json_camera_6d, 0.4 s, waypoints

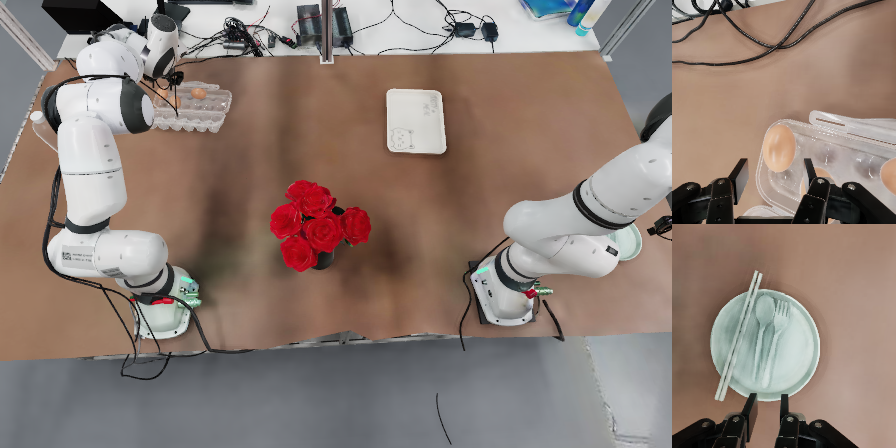R 980 20 1122, -16 41 90, 98 -6 20, 26. L -663 -529 1404, -42 21 88, 90 1 43, 55. Camera 1160, 1 -40 -91
{"right": {"position": [0.980, 0.020, 1.122], "rotation": [-0.132, -0.910, 0.394, 0.978, -0.056, 0.199], "gripper": 0.026}, "left": {"position": [-0.663, -0.529, 1.404], "rotation": [-0.081, -0.979, 0.190, 0.902, 0.009, 0.431], "gripper": 0.055}}

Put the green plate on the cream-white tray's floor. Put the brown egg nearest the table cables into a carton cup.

{"right": {"position": [1.034, 0.033, 1.195], "rotation": [0.093, -0.911, 0.403, 0.903, 0.248, 0.352], "gripper": 0.026}, "left": {"position": [-0.680, -0.522, 1.443], "rotation": [-0.018, -0.952, 0.305, 0.884, 0.127, 0.449], "gripper": 0.055}}
